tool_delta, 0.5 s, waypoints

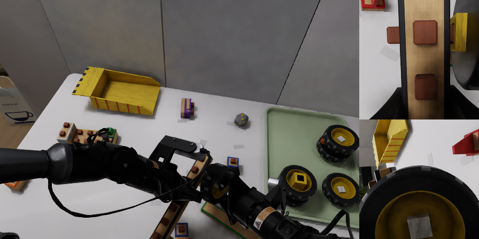R 84 559 262, -54 42 73, 32 91 -28, 90. L 15 565 245, 56 82 12, 74 -43 -52, 31. Camera 693, 0 78 62, 100 0 0

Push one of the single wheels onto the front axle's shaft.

R495500507500499499459 L502513498497501503469
